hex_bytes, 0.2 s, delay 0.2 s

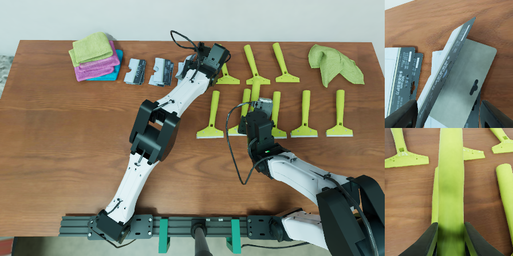R 224 697 306, 16 55 82, 98 -2 -18, 23. L 6 723 503, -29 70 65, 93 37 2, 52. Camera 794, 1 94 34, 100 -1 0

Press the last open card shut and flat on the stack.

800800800800800800FFF75C8038ED7957E578F742
